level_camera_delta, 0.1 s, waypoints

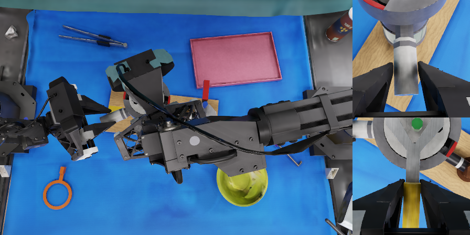R -25 461 89, -16 93 32, 91 1 42, 15. L -136 529 112, 68 68 28, 37 0 -93, 24. Camera 668, 3 98 21, 100 -3 0

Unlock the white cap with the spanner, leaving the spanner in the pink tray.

R503508499500500498485 L500500499500500500476
